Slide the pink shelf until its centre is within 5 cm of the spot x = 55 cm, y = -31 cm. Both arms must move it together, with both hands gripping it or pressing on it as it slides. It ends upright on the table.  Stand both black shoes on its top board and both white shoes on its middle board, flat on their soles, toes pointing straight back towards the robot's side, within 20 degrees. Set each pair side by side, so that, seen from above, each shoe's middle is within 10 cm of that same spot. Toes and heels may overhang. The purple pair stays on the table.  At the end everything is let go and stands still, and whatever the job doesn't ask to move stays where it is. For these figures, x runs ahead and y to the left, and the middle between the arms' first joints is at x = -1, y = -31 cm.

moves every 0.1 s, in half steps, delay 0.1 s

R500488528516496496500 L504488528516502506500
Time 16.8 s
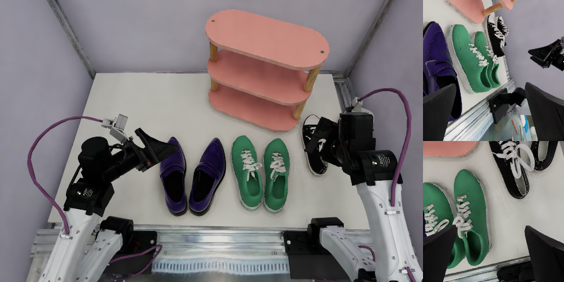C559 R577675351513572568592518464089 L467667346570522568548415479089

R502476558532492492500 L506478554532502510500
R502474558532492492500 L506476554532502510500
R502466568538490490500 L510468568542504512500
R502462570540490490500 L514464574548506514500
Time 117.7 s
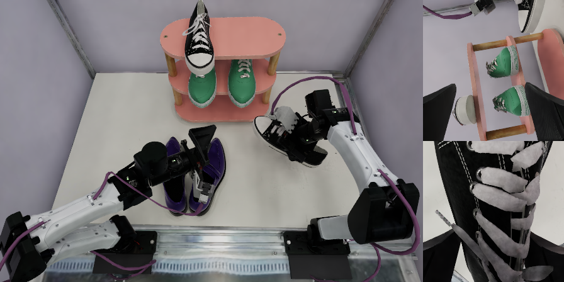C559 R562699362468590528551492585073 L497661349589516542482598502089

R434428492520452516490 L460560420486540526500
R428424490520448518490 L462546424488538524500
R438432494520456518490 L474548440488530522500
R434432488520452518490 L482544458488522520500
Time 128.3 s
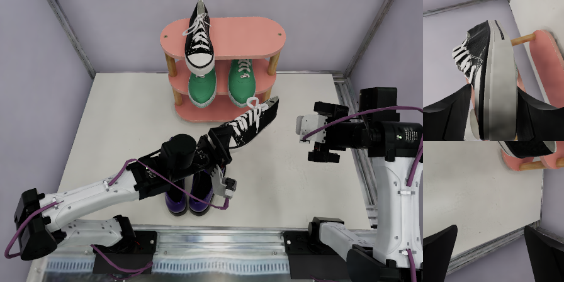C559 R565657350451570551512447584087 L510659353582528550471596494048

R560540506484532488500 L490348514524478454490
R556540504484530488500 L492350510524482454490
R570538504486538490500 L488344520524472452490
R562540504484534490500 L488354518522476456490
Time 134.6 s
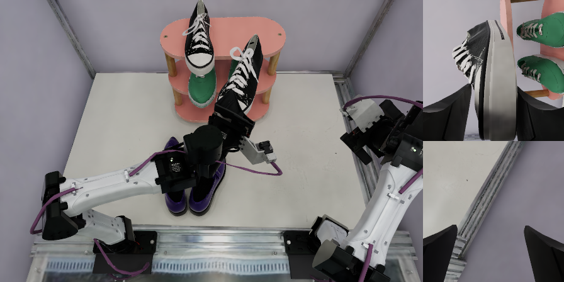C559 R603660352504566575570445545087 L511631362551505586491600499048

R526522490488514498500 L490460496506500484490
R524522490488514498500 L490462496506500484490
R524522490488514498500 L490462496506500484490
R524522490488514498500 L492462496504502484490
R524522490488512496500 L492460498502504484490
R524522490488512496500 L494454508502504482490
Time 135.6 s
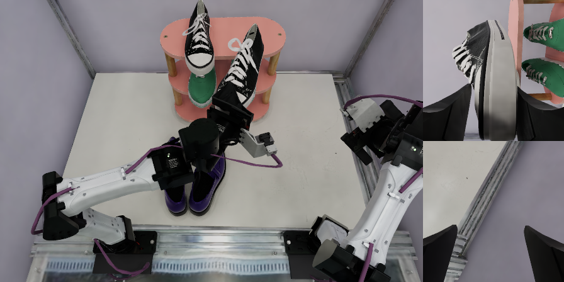C559 R604661352505567574571445545087 L510624368548501587499600499048

R518516492490510498500 L512498572500488494490
R518516492490510498500 L516498570500488494490
R518516490492510498500 L518488586502484492490
R518514490492510496500 L506486570504486492490
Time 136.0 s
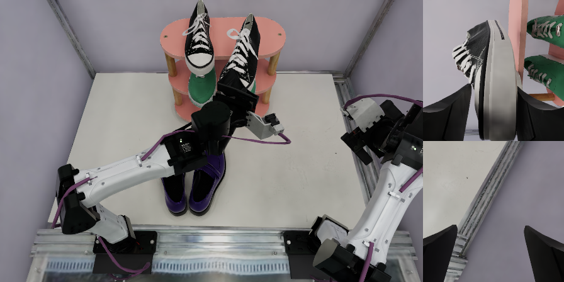C559 R604661352505567574571445545087 L513627377543503590498600498048

R518514490492510496500 L502490570504484492490
R518516492490510498500 L506492570504484492490
R518518492490510498500 L510486586506480490490
R518516492492508498500 L502488568506484490490
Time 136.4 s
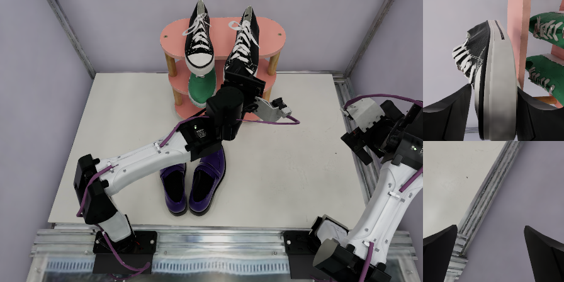C559 R604661352505567574571446545087 L516628388536504593497600497048

R516514492492508498500 L498496570504482492490
R516516492492508498500 L500494570504480492490
R516516494492508498500 L504486578506480488490
R516514492492508498500 L502502582504480490490
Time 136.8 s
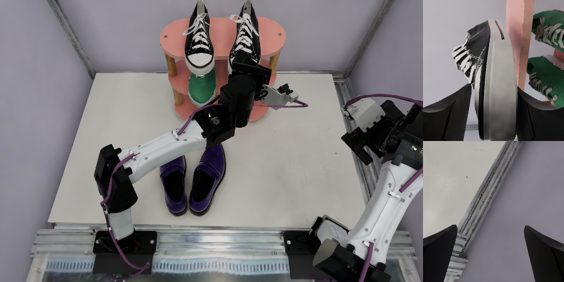C559 R605661352506567574571446544087 L520631400527503596498600497048

R516516494492508498500 L500518580500482494490
R516516494492508498500 L496524564498486496490
R516514492492508498500 L496522546496490496490
R516514492492508498500 L490524526494494500490
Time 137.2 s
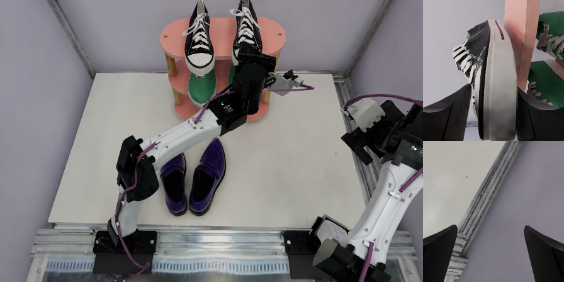C559 R605661352506567574571446544087 L521636409522505598498600495048

R516514492492508498500 L490522516494496502490
R516514492492508498500 L490524514494496502490
R514514492492508498500 L492536514492496506490
R514514492492508498500 L492540514492496506540
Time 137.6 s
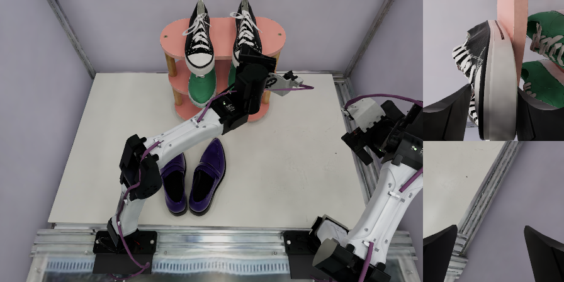C559 R605661351507568573571445544087 L522637410521506598498600494048

R510512494494506498500 L492542516492496508540
R508512496494504498500 L488542502492494506538
R506510496496504500500 L486540488492492506505
R506508496 L484540458492492506500
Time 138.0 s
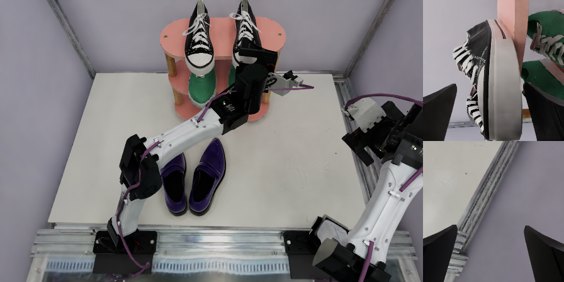C559 R606662351508569572571446544087 L521638410520506598498600494088

R506508496 L484536430494492506500
R506506498 L486518424496496504500
R504506498 L482494414
R504506498 L472488416
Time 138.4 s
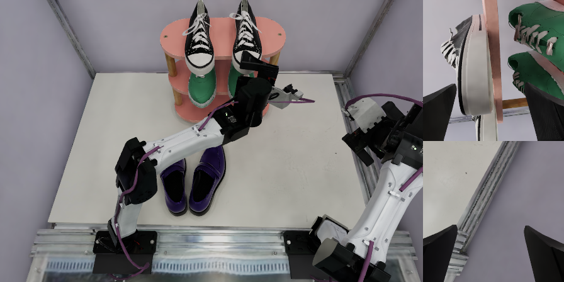C559 R606662351508569572572446544087 L522642400519509598494599492088

R504506498 L464500420
R504506498 L472508438
R504506498 L476514448496498502500
R504506498 L476518460496498504500
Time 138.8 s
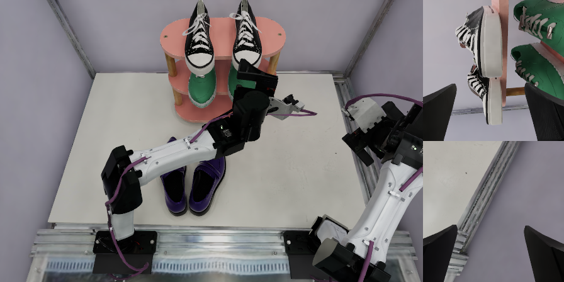C559 R606662351508569572572446544087 L519639389518507598496600494088

R504506498 L474522462496498506500
R502504498 L476518464496500504500
L480516470
L482518474496500504500
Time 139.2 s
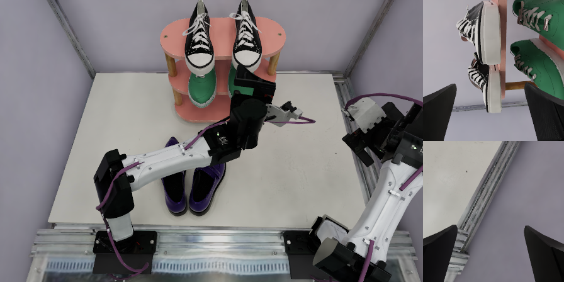C559 R606663351509570571572446544087 L516638383519507598496600494088

L484520480496500504500
L484524480496500506500
L486524480496500506500
L486522478496502506500
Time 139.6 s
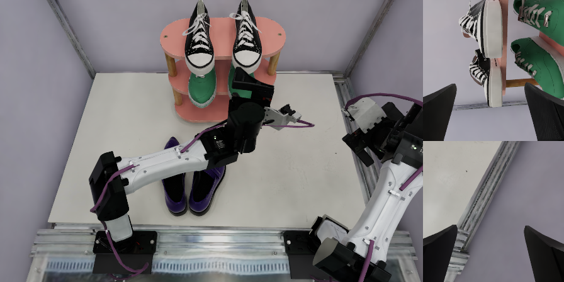C559 R607663351509570571572446544087 L515638381519507598496600494088

L488520484496502506500
L488520488496500506500
L490522494496500506500
L492524496496500506500
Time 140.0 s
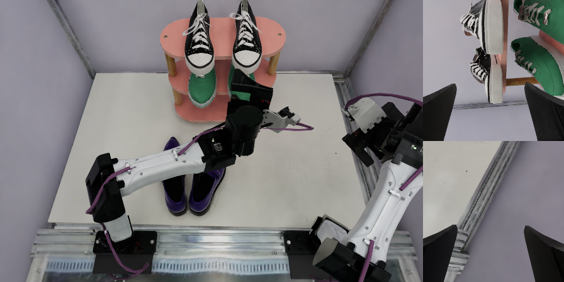C559 R607663351509570571572446544087 L515638380519507598496600494088

L492526496496500506500
L492526496496500506500
L492526496494500506500
L492526496494500506500
L492526496494500506500
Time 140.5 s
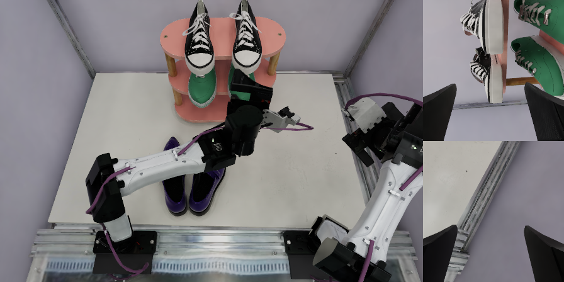C559 R607663351509570571572446544087 L515637380519506598497600494088

L492526496494500508500
L492524494496500508500
L492526496496500508500
L492526496496500508500
L492526496496500508500
L492526496494500508500
L492526496494500508500
L494522496496500508500
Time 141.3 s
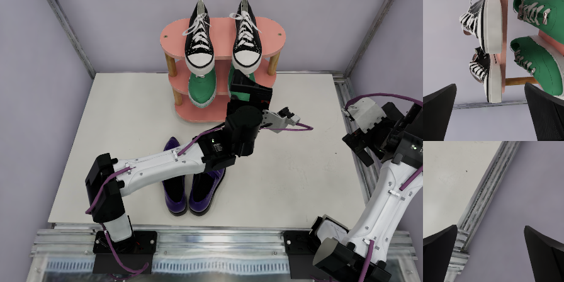C559 R607663351509570571572446544087 L515638380519507598496600494088

L494520496496500506500
L494520496496500508500
L494518496496500506500
L494518496496500506500
L494518496496500506500
L494518496496500506500
L494518496496500506500
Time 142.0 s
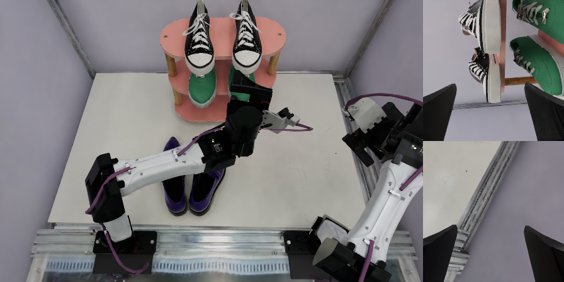C559 R607663351509570571572446544087 L515639380519507598496600494088

L494516496496500506500
L496512498
L498508498
L500508498
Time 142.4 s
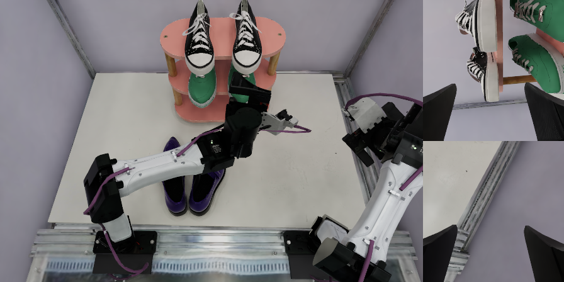C559 R607663351509570571572446544087 L514640379519508598495600493088

L500506498
L500506500
L500506500
L498506500
L498506500
L500506500
L500506500
L500506500
L498506500
L498506500
L500506500
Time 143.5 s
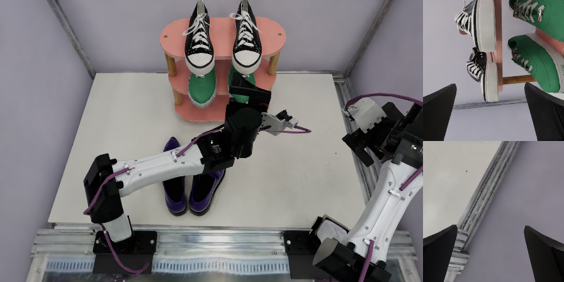C559 R607663351509570571572446544087 L514640379519509598494600492088

done
